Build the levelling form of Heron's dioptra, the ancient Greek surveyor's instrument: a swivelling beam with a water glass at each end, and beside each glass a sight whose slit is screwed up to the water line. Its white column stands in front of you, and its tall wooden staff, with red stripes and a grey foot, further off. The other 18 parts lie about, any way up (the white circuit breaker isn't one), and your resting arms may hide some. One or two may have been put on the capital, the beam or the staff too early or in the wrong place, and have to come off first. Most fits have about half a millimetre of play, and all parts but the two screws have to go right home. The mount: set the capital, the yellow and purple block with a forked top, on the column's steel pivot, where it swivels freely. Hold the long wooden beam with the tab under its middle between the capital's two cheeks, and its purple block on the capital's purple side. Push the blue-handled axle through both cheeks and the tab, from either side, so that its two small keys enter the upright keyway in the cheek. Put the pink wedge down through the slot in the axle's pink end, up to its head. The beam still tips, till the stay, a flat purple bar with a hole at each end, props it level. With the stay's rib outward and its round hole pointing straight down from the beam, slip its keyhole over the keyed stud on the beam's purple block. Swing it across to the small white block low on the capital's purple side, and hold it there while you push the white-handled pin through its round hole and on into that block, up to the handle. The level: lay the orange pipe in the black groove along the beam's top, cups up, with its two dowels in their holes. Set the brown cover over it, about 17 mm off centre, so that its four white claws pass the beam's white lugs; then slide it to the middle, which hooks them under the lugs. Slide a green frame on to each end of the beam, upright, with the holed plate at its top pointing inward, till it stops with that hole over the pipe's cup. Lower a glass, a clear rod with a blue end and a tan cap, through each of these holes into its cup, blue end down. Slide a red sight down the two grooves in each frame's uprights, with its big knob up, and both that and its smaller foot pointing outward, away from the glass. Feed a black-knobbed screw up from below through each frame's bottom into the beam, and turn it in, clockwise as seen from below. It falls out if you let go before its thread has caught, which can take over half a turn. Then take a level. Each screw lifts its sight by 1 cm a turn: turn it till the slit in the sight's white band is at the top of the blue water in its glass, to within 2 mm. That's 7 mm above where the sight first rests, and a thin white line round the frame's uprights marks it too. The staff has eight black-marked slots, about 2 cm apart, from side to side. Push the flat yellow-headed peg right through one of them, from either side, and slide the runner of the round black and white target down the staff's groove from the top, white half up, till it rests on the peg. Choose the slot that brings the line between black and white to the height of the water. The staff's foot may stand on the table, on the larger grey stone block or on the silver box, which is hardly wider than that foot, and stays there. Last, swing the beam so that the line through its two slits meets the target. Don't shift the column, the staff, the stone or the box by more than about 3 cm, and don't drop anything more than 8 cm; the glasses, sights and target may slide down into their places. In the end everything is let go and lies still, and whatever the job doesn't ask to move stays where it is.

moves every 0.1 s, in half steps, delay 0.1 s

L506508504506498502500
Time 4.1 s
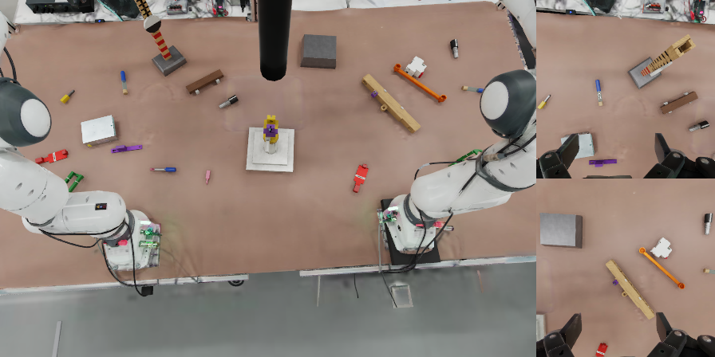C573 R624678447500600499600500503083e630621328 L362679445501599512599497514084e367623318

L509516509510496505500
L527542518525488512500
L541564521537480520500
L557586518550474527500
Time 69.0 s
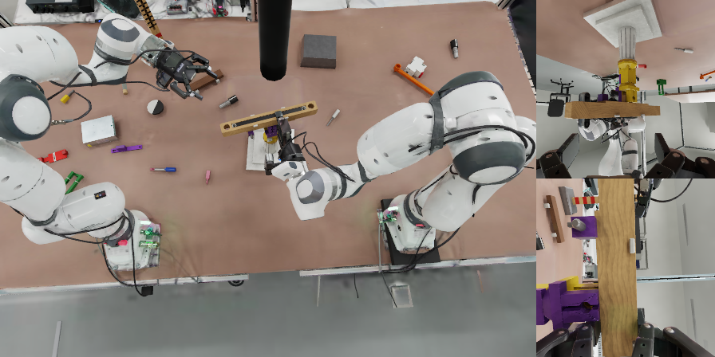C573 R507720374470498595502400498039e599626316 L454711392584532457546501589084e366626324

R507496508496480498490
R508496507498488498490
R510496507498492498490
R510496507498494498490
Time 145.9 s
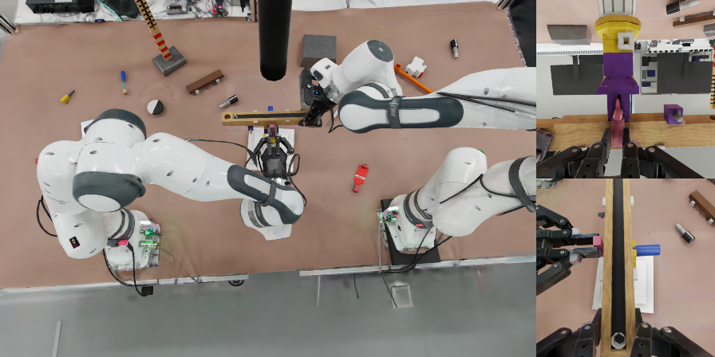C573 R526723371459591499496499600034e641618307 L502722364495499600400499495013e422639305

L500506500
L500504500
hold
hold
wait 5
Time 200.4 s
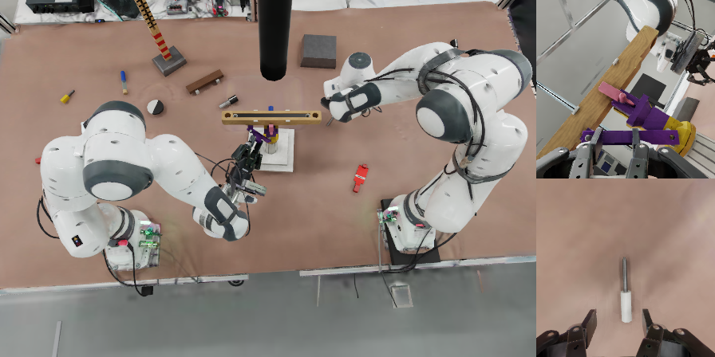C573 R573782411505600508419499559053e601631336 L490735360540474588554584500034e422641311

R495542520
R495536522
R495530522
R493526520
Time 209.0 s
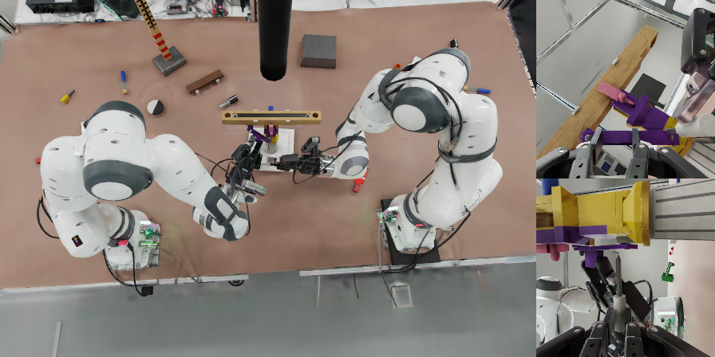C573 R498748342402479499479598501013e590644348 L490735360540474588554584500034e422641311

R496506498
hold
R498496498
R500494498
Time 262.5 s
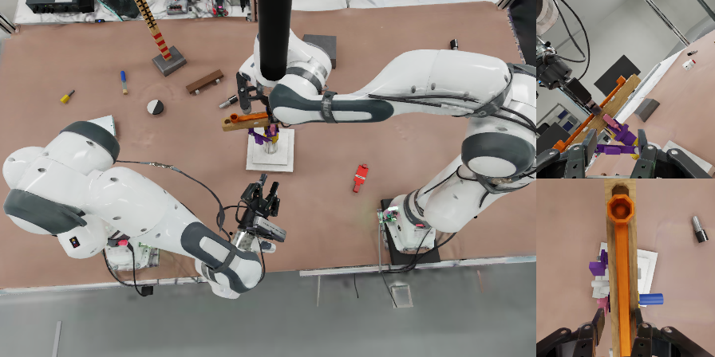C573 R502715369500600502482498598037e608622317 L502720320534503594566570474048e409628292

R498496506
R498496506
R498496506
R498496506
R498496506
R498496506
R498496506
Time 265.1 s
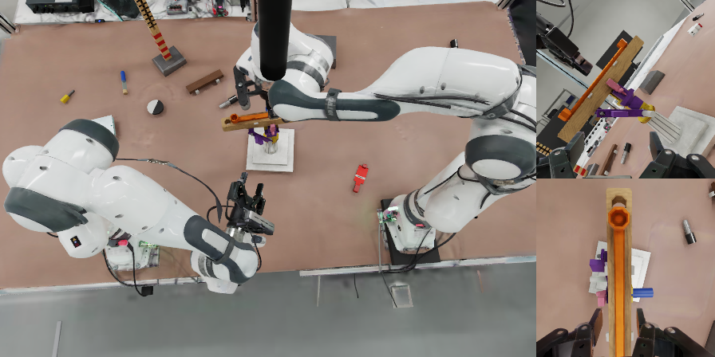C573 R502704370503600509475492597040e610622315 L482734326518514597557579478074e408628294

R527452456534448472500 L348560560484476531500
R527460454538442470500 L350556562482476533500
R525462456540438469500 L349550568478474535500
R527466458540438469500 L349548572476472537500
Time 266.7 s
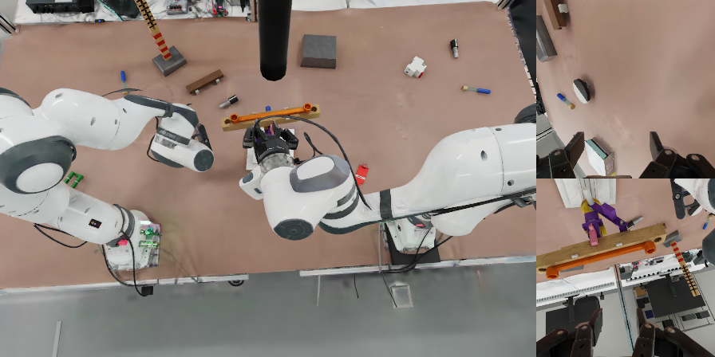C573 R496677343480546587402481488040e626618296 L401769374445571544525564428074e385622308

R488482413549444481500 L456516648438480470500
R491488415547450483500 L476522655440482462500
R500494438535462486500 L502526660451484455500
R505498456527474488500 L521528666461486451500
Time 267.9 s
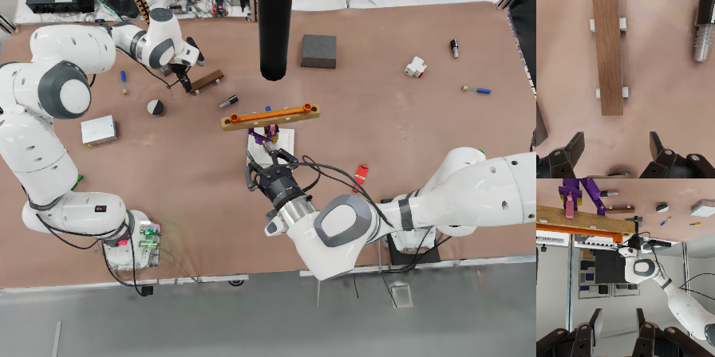C573 R491673325451520585414502450040e634619291 L411771437494600498552502415074e374642345

R506498502 L531506542503496490500
L516502525503498492500
L507500514
R498502504 L505498510
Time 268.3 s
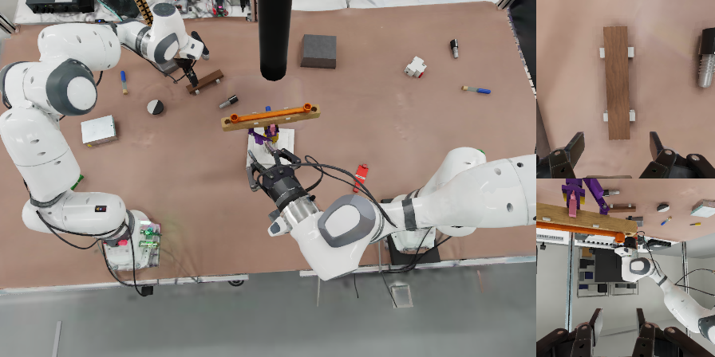C573 R493672325451519585414503449040e636619290 L416772443498600500553501415074e374646349

R496502504 L503498508
R496502502 L503498508
L501500508
L500500506
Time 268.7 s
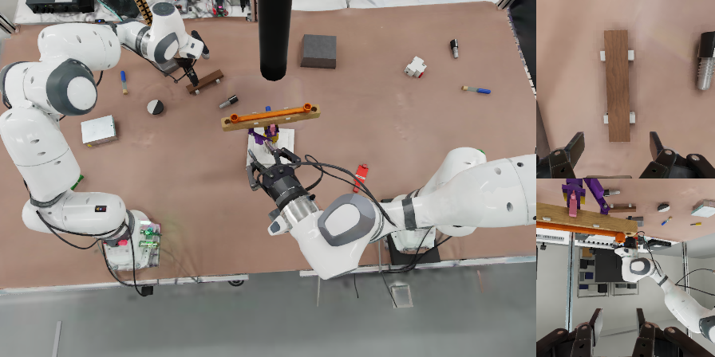C573 R493672325451519585414503449040e636619290 L417772444499600500553500415074e374646349

L498502504
L498502502
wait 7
L504502502
L508504507
L521510513
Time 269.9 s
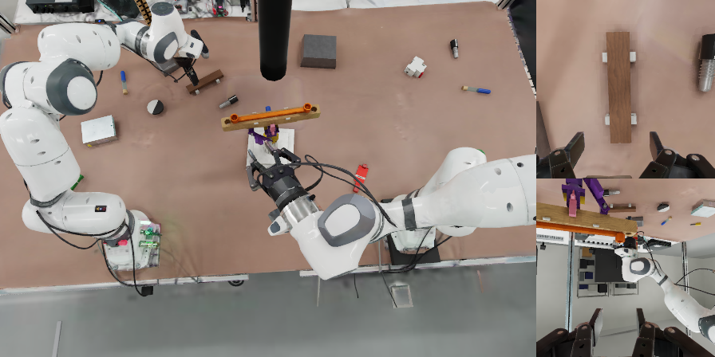C573 R493672325451519585414503449040e636619290 L417772444500600500553500415074e374647350

L535514520
L546522525
L552526527
L544532525
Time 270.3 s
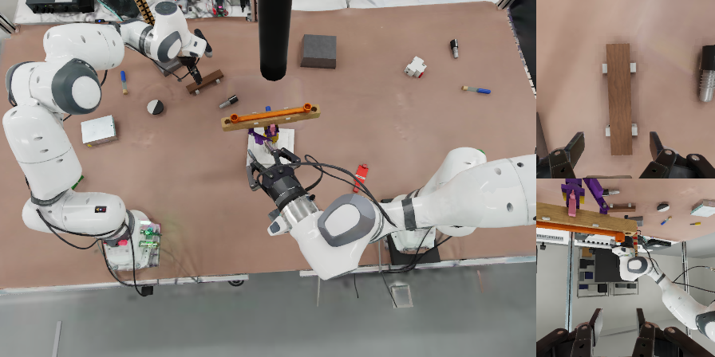C573 R492672325451519585414503449040e636619290 L421774447502600501552500415074e376649352

L535534522498496506500
L521536515498494506500
L511536511498494506500
L502536506498494506500
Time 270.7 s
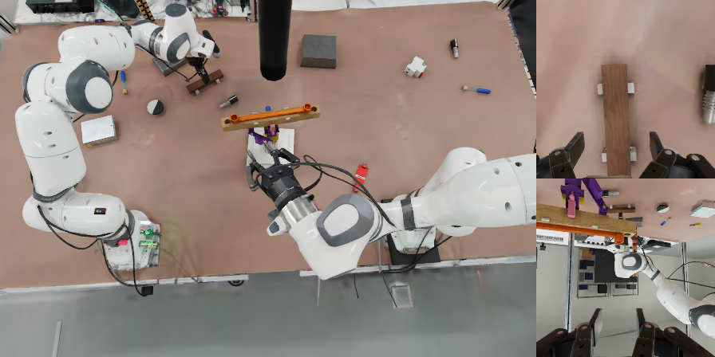C573 R492673325451519585414503449040e636619290 L427779450503600500552499414074e379655356

L498534504499496508500
L496528504499496508500
L498522504501496508500
L498514504504496506500
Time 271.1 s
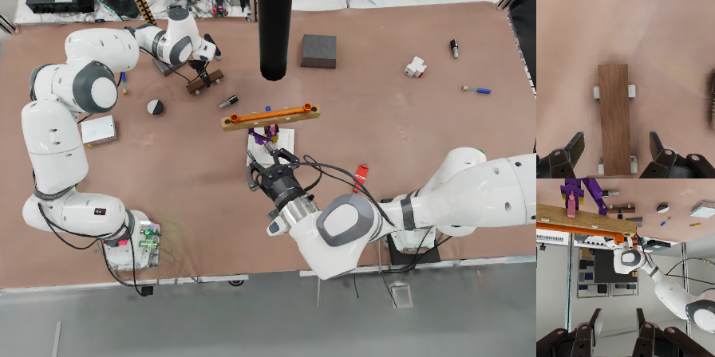C573 R492673325451519585414503449040e635619290 L428784450503600499552497415074e379659358

L498510504504496506500
L498504504504496506500
L496502504503496508500
L498500504503496508500
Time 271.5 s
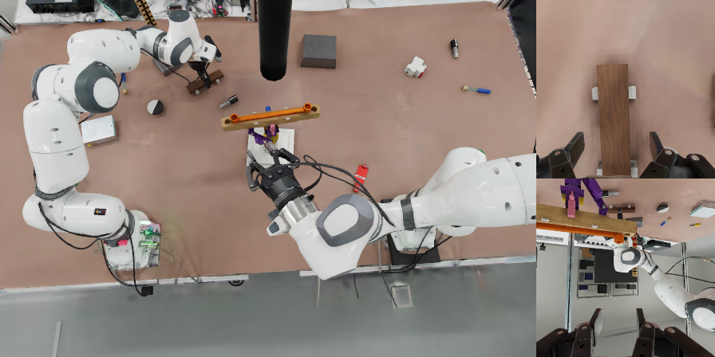C573 R492673325451519585414503449040e635619290 L428786450503600499553497415074e380660358

L498500504503498508500
L498500504504498506500
L496500504504498506500
L496500502
L496500502
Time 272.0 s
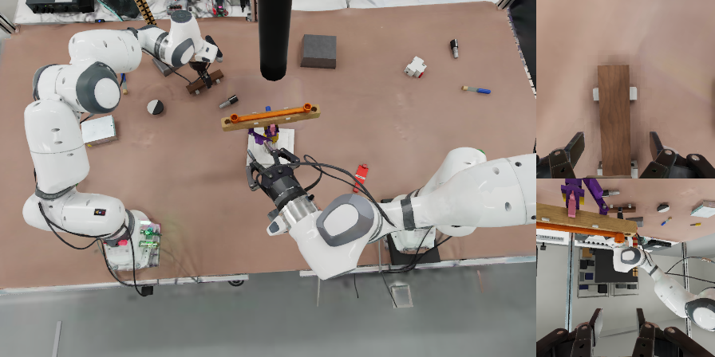C573 R492673325451519585414503449040e635619290 L428786450501600500553499415074e380660358

hold
hold
hold
L500498500500500500460
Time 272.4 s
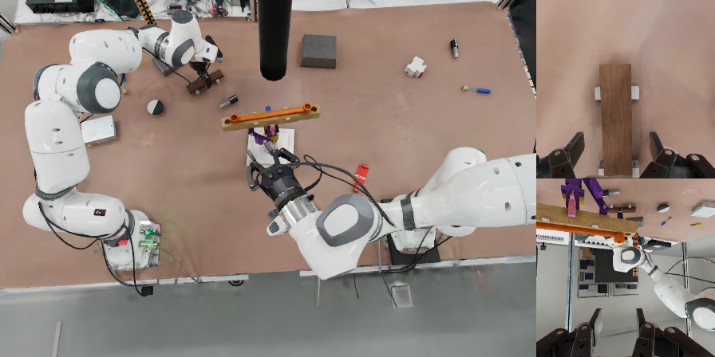C573 R492673325451519585414503449040e635619290 L427786450500600500554500416074e381660358

L500498500500500500460
L500498500500500500460
L500500498500500500460
L500500498498500500460
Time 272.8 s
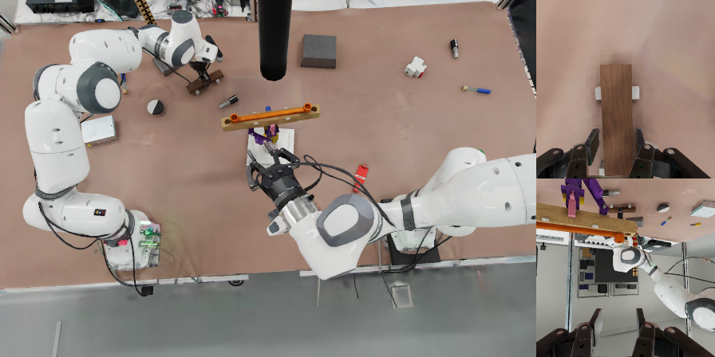C573 R492673325451519585414503449040e635619290 L427786451500600500554500416038e381660358

L500500498498500500466
L500500498498500500466
L500500498498500500466
hold
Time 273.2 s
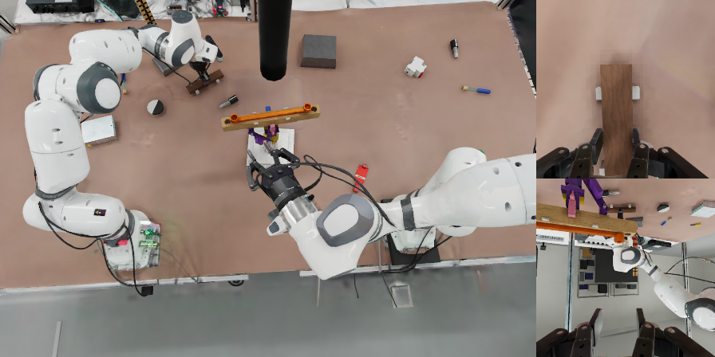C573 R492673325451519585414503449040e635619290 L427786451500600500554500416034e381660358

hold
hold
hold
hold
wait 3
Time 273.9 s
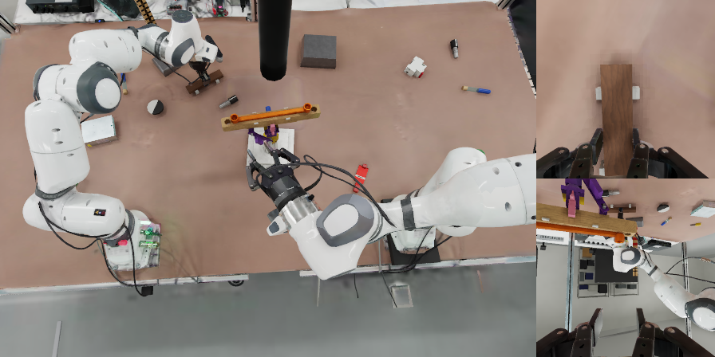C573 R492673325451519585414503449040e635619290 L427786451499600500554500416034e381660358

L502494500
L502486500
L508464497
L512444495
L529416486500504498490
L542392477
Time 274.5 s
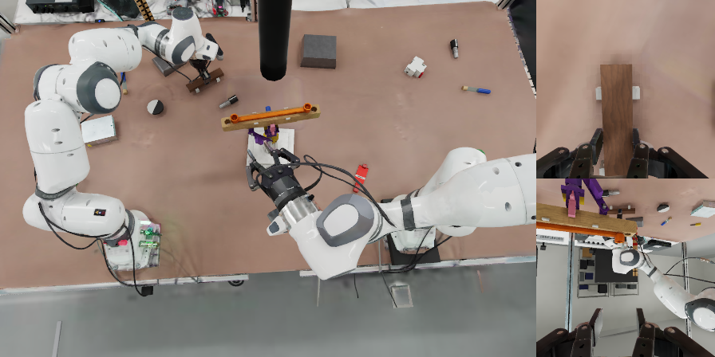C573 R492673325451519585414503449040e635619290 L428783451499600500554500416034e381659358

L563376462500506498490
L579368451498506498490
L594368438498508496490
L603372432498508496490
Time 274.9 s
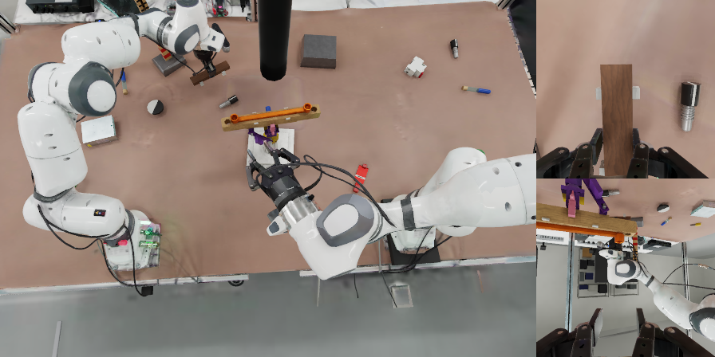C573 R492673325451519585414503449040e635619290 L438767449500600500550500413034e383653353

L605380427498508496490
L603384422498508498490
L602388416498508498490
L602390414498510498490
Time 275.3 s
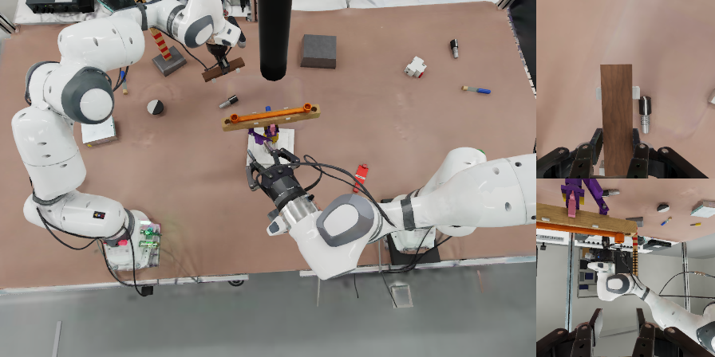C573 R492673325451519585414503449040e635619290 L456749439501600500545500411034e387646347

L598392408498510498490
L596394404498510498490
L593398398498510498490
L589400391498510498490
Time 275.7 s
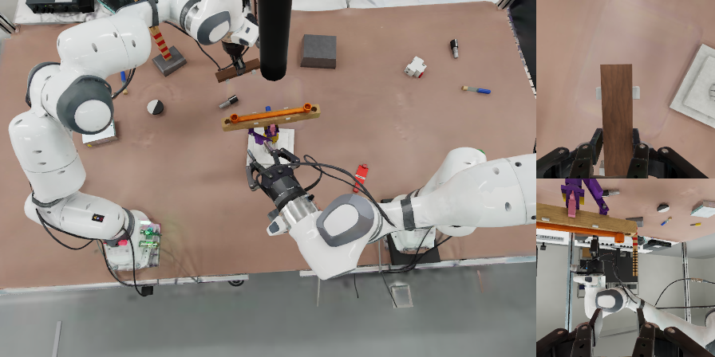C573 R492673325451519585414503449040e635619290 L472734426501600500539499408034e392641340

L586406385498512498490
L582408381498512500490
L576414375498512500490
L574418371498512500490
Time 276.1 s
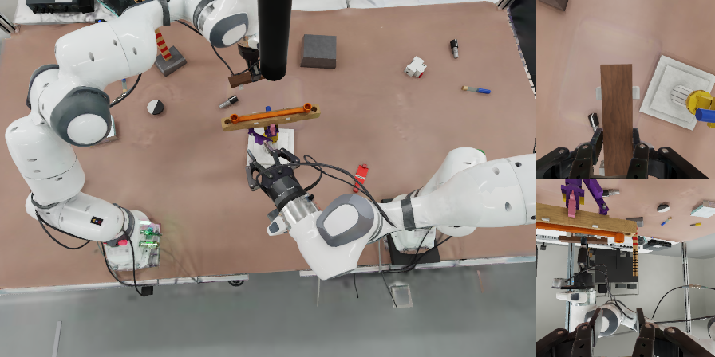C573 R492673325451519585414503449040e635619290 L487720410501600499532499405034e395637334

L569424364500514500490
L563430358500514500490
L553446361500514502490
L543462366500512502490
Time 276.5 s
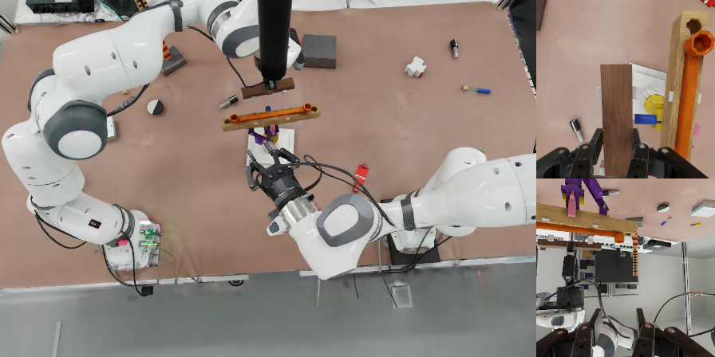C573 R492673325451519585414503449040e635619290 L501708388500600500522500403034e399634326

L527486394500508502490
L513506417500506502490
L497518448
L490520467
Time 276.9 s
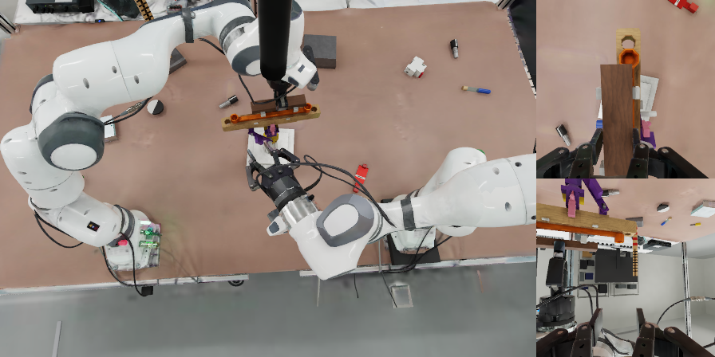C573 R492673325451519585414503449040e635619290 L507707375499600500517500402034e400632322

L487512483
L489506487
L491502489
L491500491
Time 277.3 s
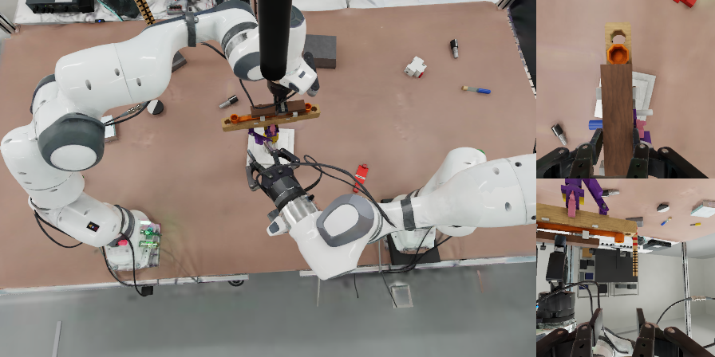C573 R492673325451519585414503449040e635619290 L506709373497600499517499401034e401632322

L493500492
L493500492
L491500491
L486500493
L488502495
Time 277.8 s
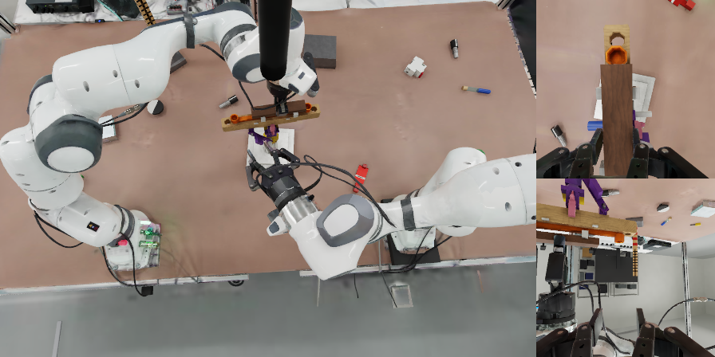C573 R492673325451519585414503449040e635619290 L506708372499600500517500402034e400631321

L492502497
hold
hold
L506502502
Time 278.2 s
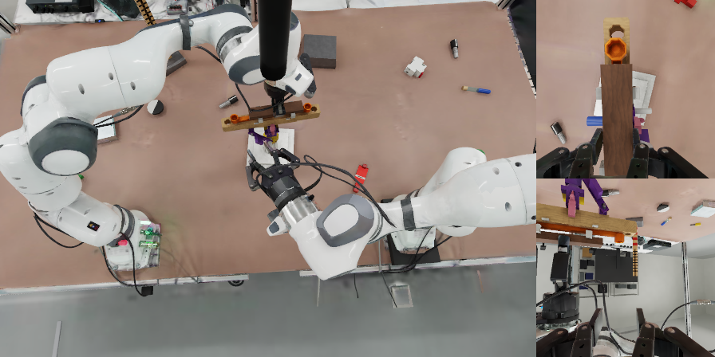C573 R492673325451519585414503449040e635619290 L505708372499600500518500402034e398630319

L506500502
L506500502
L506500500
L506500500
L506500500
L506500500
L506500500
L506504500
L506506500
L506508500
L506510500
L504510500
L504510500
L504508500
L504506500
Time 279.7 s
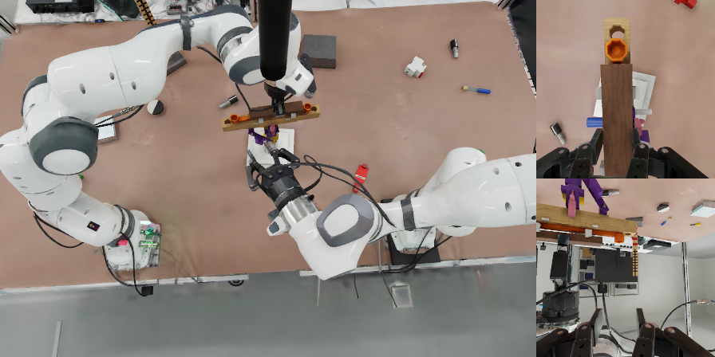C573 R492673325451519585414503449040e635619290 L505709372499600500518500402034e399630319

L502506500
L502506500
L502506500
L502504500
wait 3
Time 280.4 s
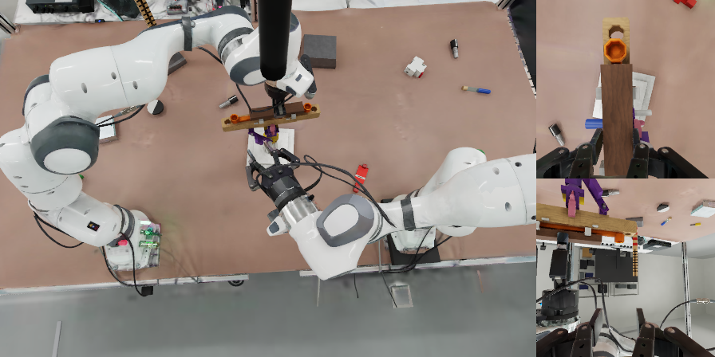C573 R492673325451519585414503449040e636619290 L505710372499600499518500402034e399630320

hold
hold
L500500502
L500502504
L500502504
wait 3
L500504502502498500490
L500506502
L500506502
L498504502
L498504500
hold
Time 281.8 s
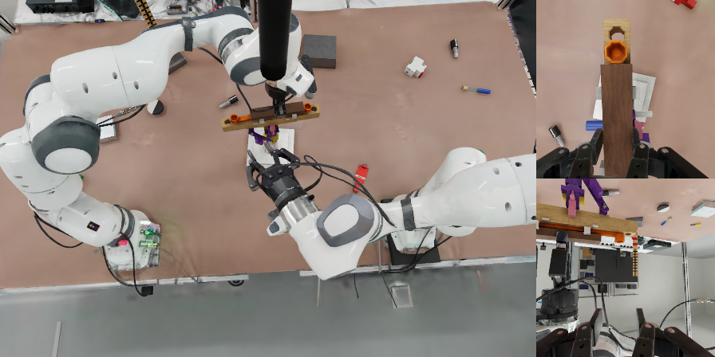C573 R492673325451519585414503449040e636619290 L506711372499600500518500402034e399630320

hold
hold
hold
L496502502
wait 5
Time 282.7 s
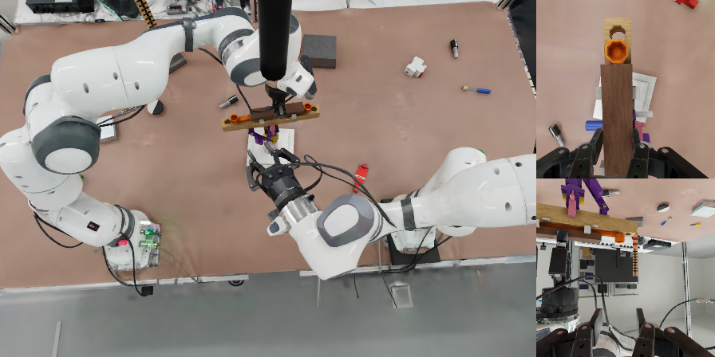C573 R492673325451519585414503449040e636619290 L505711372499600500519500402034e399630320

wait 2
L498500500
L498502498
L498504498
L498506498
L498508500
L498508500
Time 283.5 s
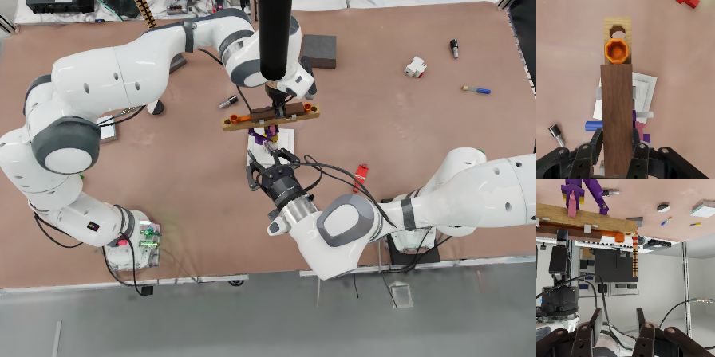C573 R492673325451519585414503449040e636619290 L505712372499600500519500402034e399630320

L498506500
L498504500
hold
hold
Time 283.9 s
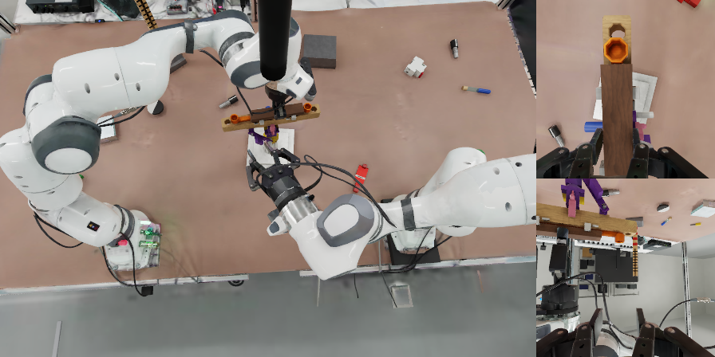C573 R492673325451519585414503449040e636619290 L505713372499600500519501402034e399630320

hold
L498506500
L500514498
L500512498
L500508498
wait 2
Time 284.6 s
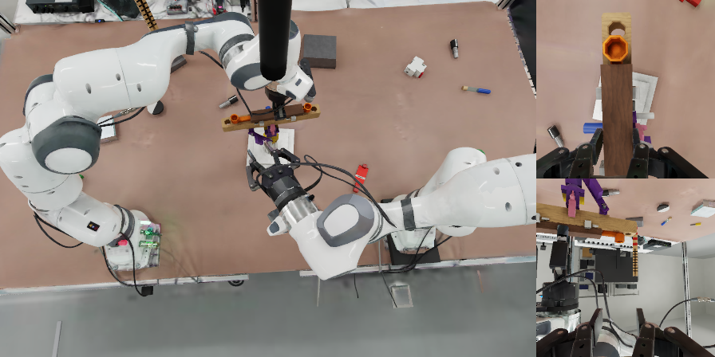C573 R492673325451519585414503449040e636619290 L505714372499600501519501402034e399630320

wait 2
L496502498
L492502497
L488502495
L484502495
L480500495
L476500494
L472500492
L470500492
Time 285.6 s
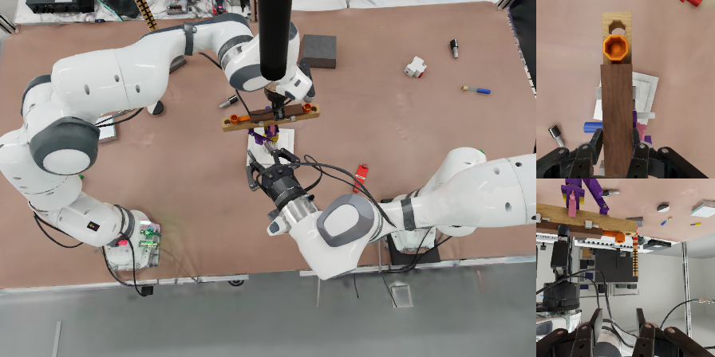C573 R492673325451519585414503449040e636619290 L505714372499600502519502402034e398630319

L472500492
L476500492
L478500493
L478500493
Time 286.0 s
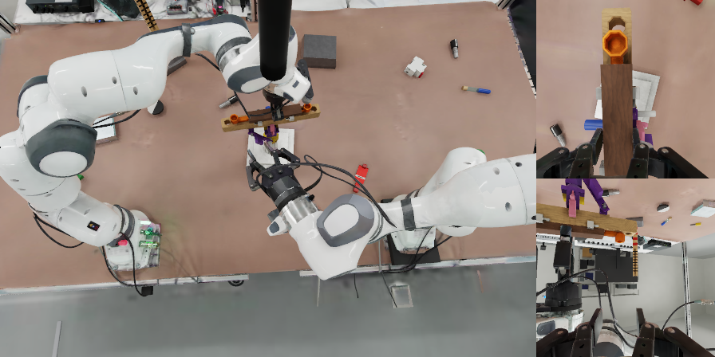C573 R492673325451519585414503449040e636619290 L504714372499600503519503402034e397629318

L478500493
L478500493
L480500493
L484500493
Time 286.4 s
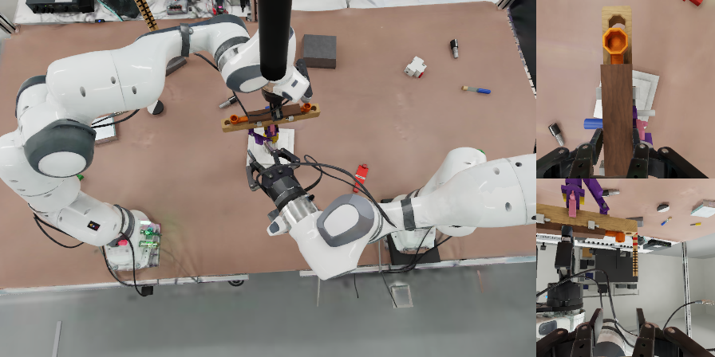C573 R492673325451519585414503449040e636619290 L503714372500600502520502402034e397629318

L490500493
L498500496
L502500496
L504500496
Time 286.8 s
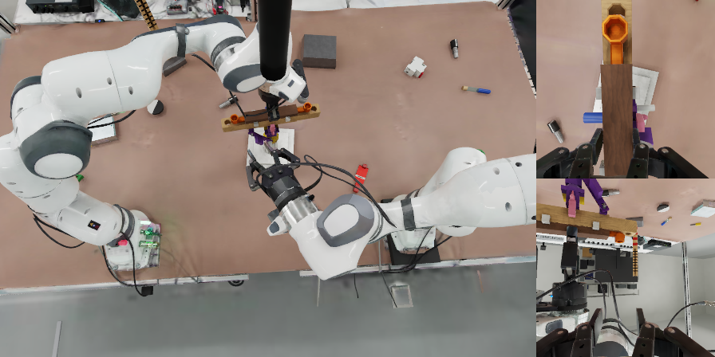C573 R492673325451519585414503449040e636619290 L501714371499600501519501402034e396628317

L504500496
L504500498
L504500498
L504500498
L504500498
L504500498
L504500498
L504500498
L506500498500500502490
L506500498
L506500500
L508500501
